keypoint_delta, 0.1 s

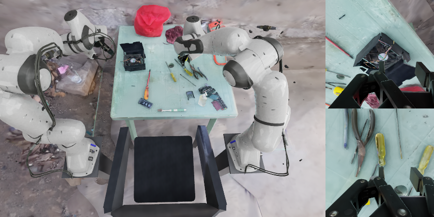R 153 1019 838, 0 100 -1, -81 0 -58, 47. L -332 903 830, 24 94 25, -73 1 68, 55. Camera 1135, 0 90 44, 100 0 0

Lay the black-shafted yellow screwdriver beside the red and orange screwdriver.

R512504505494500501508500497 L500500500503500497496500503
